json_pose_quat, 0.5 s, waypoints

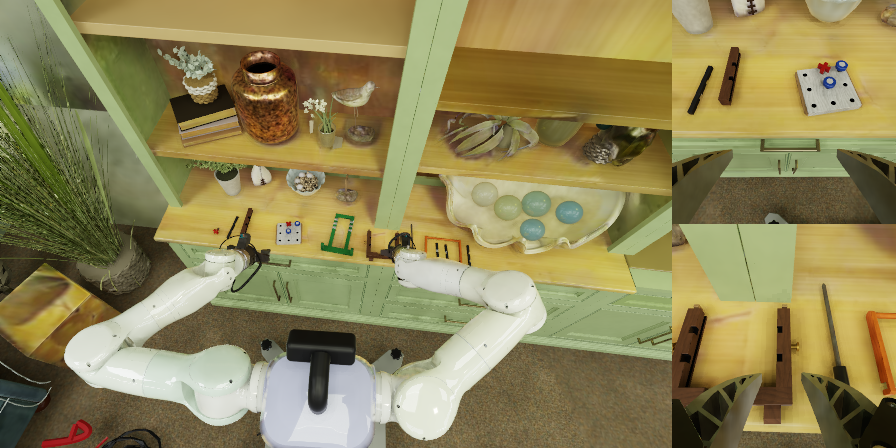R 544 -229 69, 64 0 -77, -1 -100 0, 29. L 469 284 131, 65 -4 -76, -5 -100 0, 78. Camera -100 -33 1222, 54 3 -84, 7 -100 1
{"right": {"position": [0.544, -0.229, 0.069], "rotation": [0.001, -0.939, 0.005, -0.343], "gripper": 0.029}, "left": {"position": [0.469, 0.284, 0.131], "rotation": [0.010, 0.938, -0.025, 0.345], "gripper": 0.078}}

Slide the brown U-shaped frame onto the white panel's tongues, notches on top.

{"right": {"position": [0.560, -0.231, 0.025], "rotation": [-0.002, -0.939, 0.002, -0.343], "gripper": 0.028}}
